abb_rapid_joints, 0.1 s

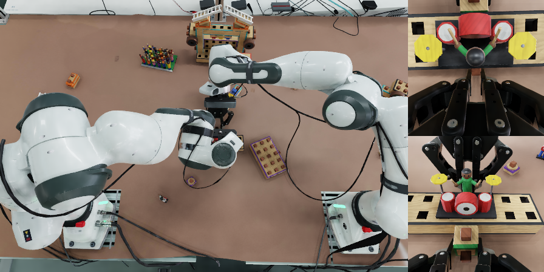R joints 27 63 29 -69 6 97 -136, 324 12 32, -71 1 -70, -1 100 3, 32. L joints -70 26 1 -128 33 155 -100, 217 8 28, 26 0 -97, 1 -100 0, 14. Camera -49 58 1044, 33 1 -95, 1 -100 -1
T_ROB_R: MoveAbsJ [27.0,62.7,28.6,-69.1,6.5,97.2,-135.8], vmax, fine, tool0;
T_ROB_R: g_MoveTo 31.8;
T_ROB_L: MoveAbsJ [-69.8,25.5,1.1,-127.8,32.8,155.2,-99.5], vmax, fine, tool0;
T_ROB_L: g_MoveTo 13.8;

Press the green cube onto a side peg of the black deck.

T_ROB_R: MoveAbsJ [27.3,63.1,28.3,-68.1,5.7,97.3,-135.5], vmax, fine, tool0;
T_ROB_R: g_MoveTo 0.3;
T_ROB_L: MoveAbsJ [-70.2,25.6,1.2,-128.1,32.6,155.5,-99.7], vmax, fine, tool0;
T_ROB_L: g_MoveTo 0.4;
